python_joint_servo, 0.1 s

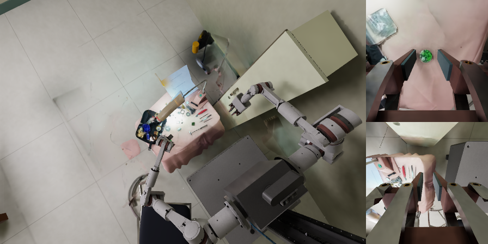R joints 60 113 80 100 37 56 70, 409 -194 283, 1 9 -100, -100 0 -1, 19. L joints -125 -69 143 -102 -46 94 22, 520 217 20, 4 -21 -98, -98 -19 0, 40. Camera 305 258 1436, 19 -14 -97, -57 -82 0
right.servo_j([1.039, 1.968, 1.392, 1.745, 0.639, 0.985, 1.224])
right.gripper.move(0.019)
left.servo_j([-2.179, -1.205, 2.489, -1.772, -0.802, 1.637, 0.387])
left.gripper.move(0.040)

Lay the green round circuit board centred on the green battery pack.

right.gripper.move(0.020)
left.servo_j([-2.178, -1.208, 2.495, -1.768, -0.794, 1.637, 0.382])
left.gripper.move(0.039)
